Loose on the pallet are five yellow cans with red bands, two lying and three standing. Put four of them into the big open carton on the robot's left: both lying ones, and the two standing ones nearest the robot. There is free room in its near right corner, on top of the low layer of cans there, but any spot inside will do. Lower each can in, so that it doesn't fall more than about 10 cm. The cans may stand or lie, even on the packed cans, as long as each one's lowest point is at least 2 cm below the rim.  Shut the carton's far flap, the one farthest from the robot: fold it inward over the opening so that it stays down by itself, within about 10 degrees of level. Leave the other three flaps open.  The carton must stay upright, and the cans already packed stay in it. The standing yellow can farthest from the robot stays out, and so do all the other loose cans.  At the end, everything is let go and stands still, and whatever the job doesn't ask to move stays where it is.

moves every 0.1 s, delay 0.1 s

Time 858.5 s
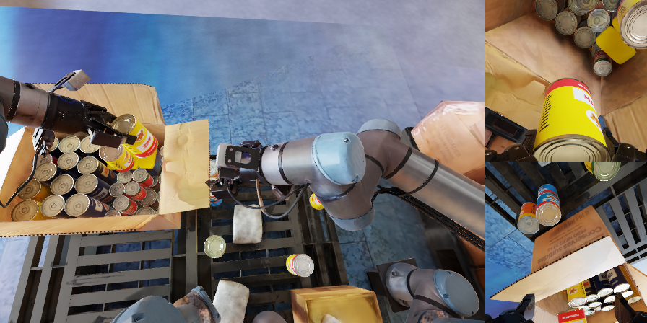C566 R498636299440577522448483416087 L434639330556580521443519580073

R593557437482532485500 L480595510510508524490
R591560437482532485500 L490601505507505517490
R590562436482532485500 L495592502504503510490
R589564436482532485500 L499582500502501505490
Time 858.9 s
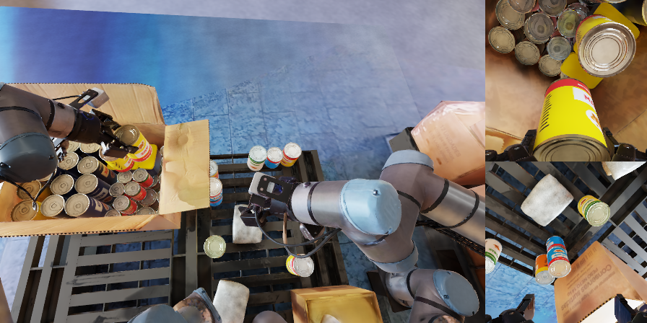C566 R521649284456587523426480436087 L429662333542588524446502584073

R587567437482532485500 L500565499
R586569437482531485500 L501553499
R583573439482531485500 L501535499
R582576440482531485500 L501522499
